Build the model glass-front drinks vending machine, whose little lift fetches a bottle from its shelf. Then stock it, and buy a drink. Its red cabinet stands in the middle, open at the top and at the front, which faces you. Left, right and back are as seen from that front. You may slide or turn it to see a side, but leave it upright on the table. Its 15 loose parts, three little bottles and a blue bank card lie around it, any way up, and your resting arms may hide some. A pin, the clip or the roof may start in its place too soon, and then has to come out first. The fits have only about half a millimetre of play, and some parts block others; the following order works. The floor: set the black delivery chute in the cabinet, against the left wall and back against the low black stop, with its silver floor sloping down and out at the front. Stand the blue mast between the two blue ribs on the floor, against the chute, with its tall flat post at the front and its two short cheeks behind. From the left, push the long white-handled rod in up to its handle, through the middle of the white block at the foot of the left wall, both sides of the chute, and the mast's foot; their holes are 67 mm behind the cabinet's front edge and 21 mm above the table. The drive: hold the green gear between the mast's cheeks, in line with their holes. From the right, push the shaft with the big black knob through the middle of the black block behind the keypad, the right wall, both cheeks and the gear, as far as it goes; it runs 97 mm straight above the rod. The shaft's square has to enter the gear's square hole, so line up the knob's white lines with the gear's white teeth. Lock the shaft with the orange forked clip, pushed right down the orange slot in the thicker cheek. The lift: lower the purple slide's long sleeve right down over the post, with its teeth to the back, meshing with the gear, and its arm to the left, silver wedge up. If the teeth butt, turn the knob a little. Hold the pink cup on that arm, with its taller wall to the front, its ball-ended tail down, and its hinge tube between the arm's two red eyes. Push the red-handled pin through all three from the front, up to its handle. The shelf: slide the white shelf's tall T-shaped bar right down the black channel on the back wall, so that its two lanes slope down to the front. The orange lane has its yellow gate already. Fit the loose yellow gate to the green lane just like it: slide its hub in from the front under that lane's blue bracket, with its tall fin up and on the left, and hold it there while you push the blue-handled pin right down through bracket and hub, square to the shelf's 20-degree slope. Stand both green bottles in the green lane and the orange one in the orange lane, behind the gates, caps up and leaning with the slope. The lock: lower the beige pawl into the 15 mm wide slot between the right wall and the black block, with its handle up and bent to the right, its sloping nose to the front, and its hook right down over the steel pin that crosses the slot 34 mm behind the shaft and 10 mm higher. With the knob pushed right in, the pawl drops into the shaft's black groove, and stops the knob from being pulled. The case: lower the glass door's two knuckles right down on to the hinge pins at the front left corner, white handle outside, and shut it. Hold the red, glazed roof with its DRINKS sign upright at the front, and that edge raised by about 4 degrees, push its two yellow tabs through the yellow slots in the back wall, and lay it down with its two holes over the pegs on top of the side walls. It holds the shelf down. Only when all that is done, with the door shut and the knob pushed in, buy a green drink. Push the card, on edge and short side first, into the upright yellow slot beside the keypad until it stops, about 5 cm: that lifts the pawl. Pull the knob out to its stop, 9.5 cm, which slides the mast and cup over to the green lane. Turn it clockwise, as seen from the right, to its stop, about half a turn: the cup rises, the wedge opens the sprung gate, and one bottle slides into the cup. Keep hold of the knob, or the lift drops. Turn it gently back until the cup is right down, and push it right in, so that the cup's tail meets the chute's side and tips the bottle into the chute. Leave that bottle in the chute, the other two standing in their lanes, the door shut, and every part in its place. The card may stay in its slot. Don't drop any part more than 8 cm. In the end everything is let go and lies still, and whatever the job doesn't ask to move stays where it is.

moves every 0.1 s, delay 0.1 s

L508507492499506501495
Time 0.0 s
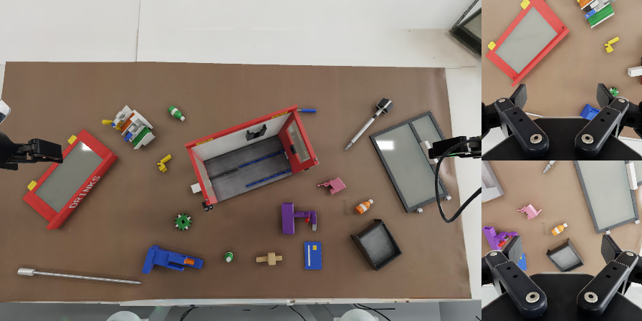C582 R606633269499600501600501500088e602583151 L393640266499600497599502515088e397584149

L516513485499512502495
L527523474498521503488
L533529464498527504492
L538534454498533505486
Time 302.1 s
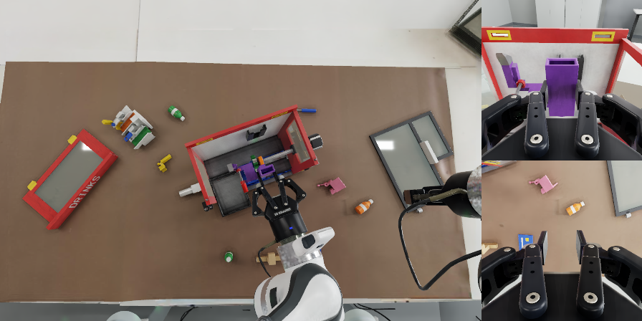C582 R590639248500600500600500506036e614582132 L513664265468526591594499534036e437596156

L502516501
L503517501
L503519501
L503519501
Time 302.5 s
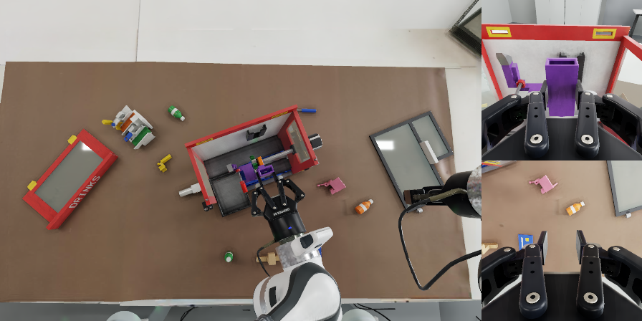C582 R590639248500600500600500506036e614582132 L513666265468525591594498533036e437596156

L503519501
L503518502
L503516502
L503514502
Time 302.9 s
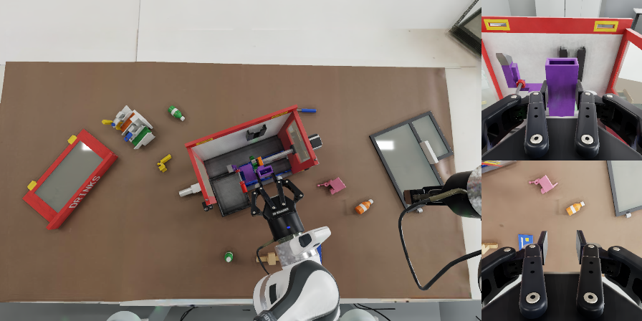C582 R590639248500600500600500506036e614582132 L512669265468526591594498534036e438597157

L503511501
L503509501
L503508501
L503508501
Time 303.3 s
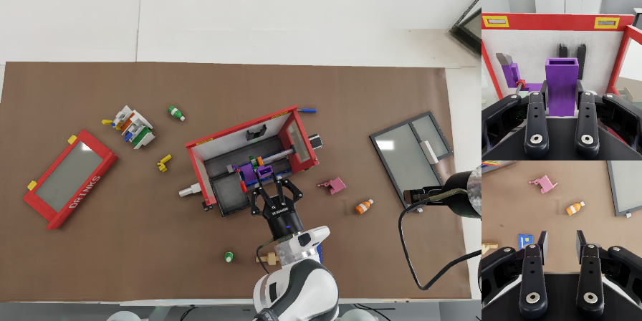C582 R590639248500600500600500506036e614582132 L512670265468526591594499534036e438598157

L503508501
L503508501
L503506501
L503504501
L503502501
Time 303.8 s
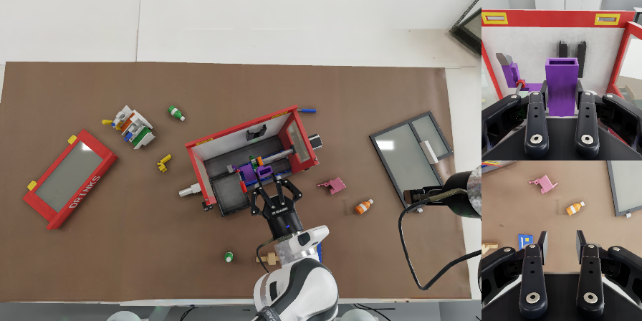C582 R590639248500600500600500506036e614582132 L512672265468526591594499534036e439598158

L503500501
L503499501
L503498500
L503498500
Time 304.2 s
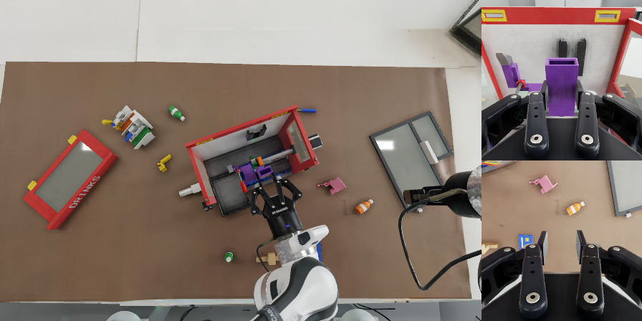C582 R590639248500600500600500506036e614582132 L513673265468526591594499534036e439598158

L502497500
L502497500
L501496499
L501496499
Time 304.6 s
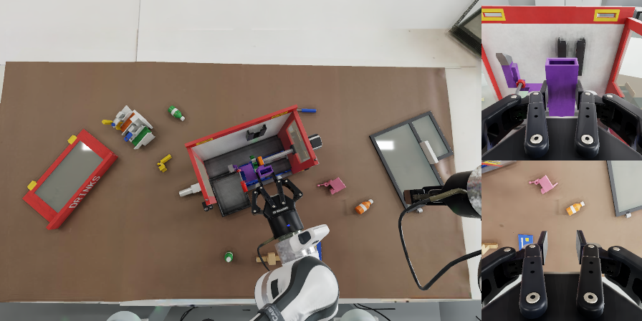C582 R590639248500600500600500506036e614582132 L513673265468526591594499534036e440599158

L501496499
L501496499
L501496499
L501496499
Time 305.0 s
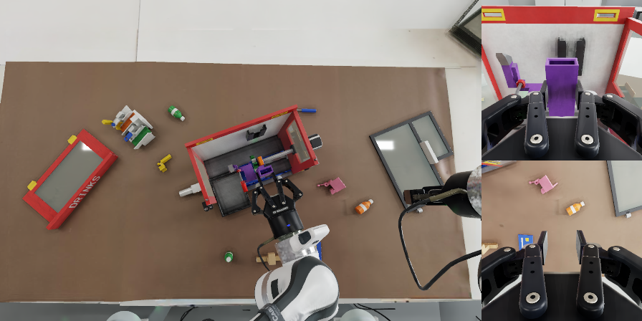C582 R590639248500600500600500506036e614582132 L513673265468526591594499534036e440599158

L501497499
L500497499
L499499498
L499499498
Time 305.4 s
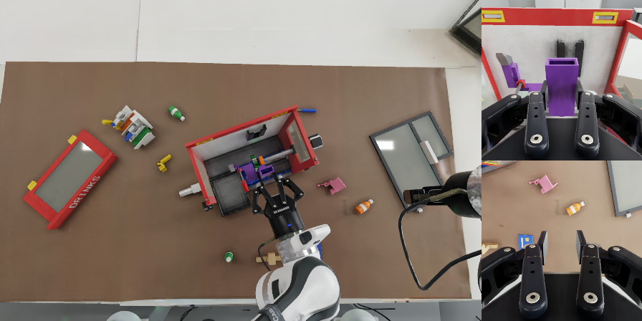C582 R590639248500600500600500506036e614582132 L514672266468525591594499534036e440599158

L499500498
hold
L499504498
L499508499
L499512499
L499514499
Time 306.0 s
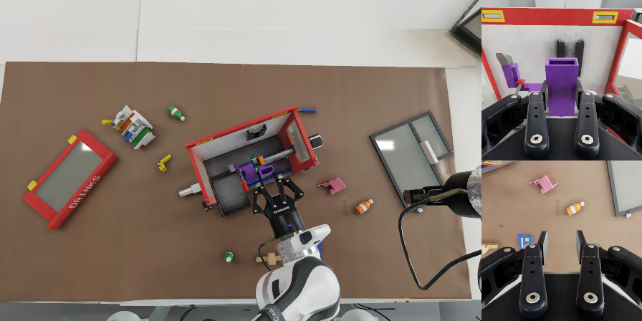C582 R590639248500600500600500506036e614582132 L514673266468525591594499534036e440599158

L499515499
L499515499
L499515499
L499515499
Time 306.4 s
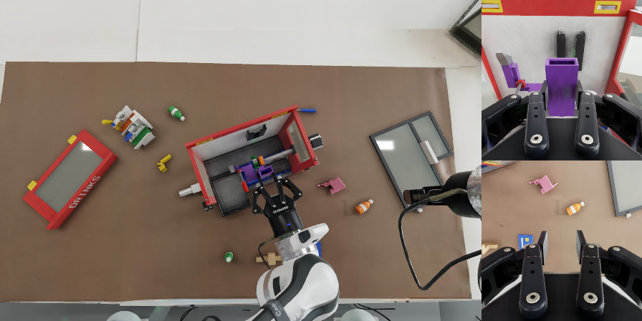C582 R590639248500600500600500506036e614582132 L514676265467526591594499534036e442600159

L499515499
L499515499
L499516499
L499516499
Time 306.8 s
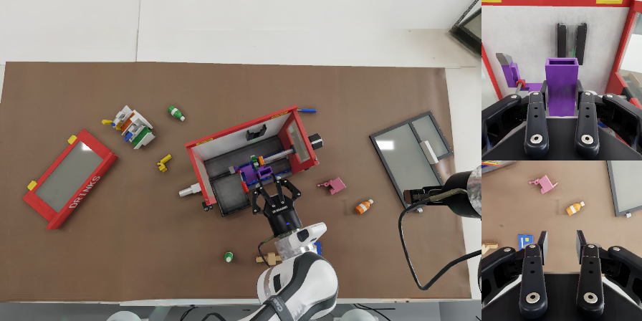C582 R590639248500600500600500506036e614582132 L513680265467526591594499535036e443602160

L499516500
L500517500
L500517500
L500517500
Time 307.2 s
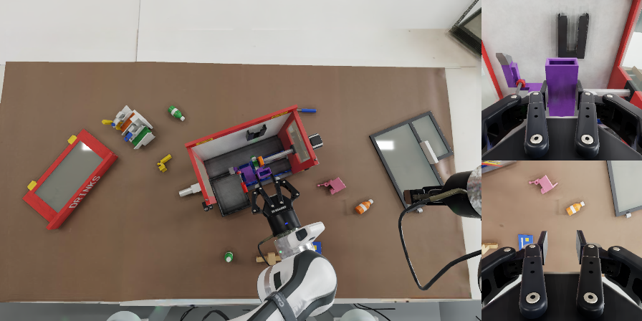C582 R590639248500600500600500506036e614582132 L513684265466526590594499535036e444603160

L500517500
L500516500
L500516500
L501516501
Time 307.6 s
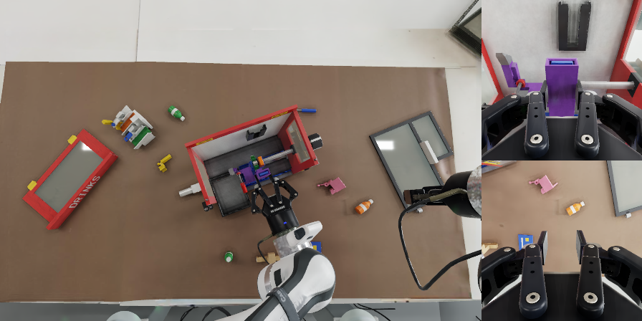C582 R590639248500600500600500506036e614582132 L513688265466526590593499536036e446604161

L501516501
L501516501
L501516501
L501516501
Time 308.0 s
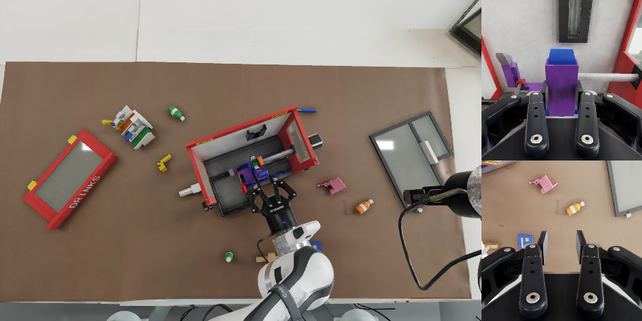C582 R590639248500600500600500506036e614582132 L513692265466526590593499536036e447606162

L501516501
L501516501
L501516501
L501516501
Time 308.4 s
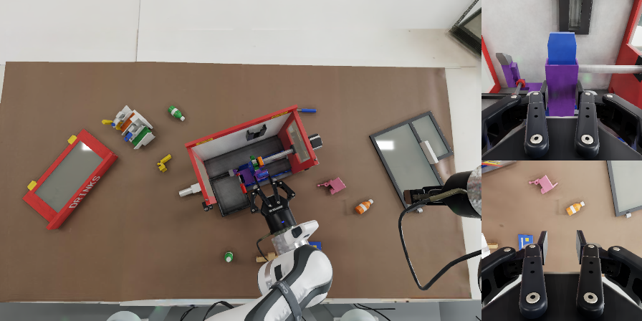C582 R590639248500600500600500506036e614582132 L513695265465526590593499536036e449607163

L501516501
L502517501
L502517501
L502518501
